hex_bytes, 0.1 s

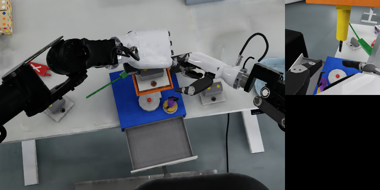R 78 992 329, -87 26 -41, -43 -1 90, 33, tips -15 117 192, -16 177 201, -26 128 150, -48 134 144, -69 139 137. L 21 876 323, 6 98 -18, 97 -2 22, 51, tips 57 120 194, 59 192 202, 60 135 146, 80 139 136, 101 145 128. Camera 1181, 0 96 29, 100 0 0

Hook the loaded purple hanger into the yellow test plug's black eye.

7CF7E17DE7F47CE80D96F800800800800800800800800800800800800800800800800800800800800800A5A800800800800800800800800800800800800800800800
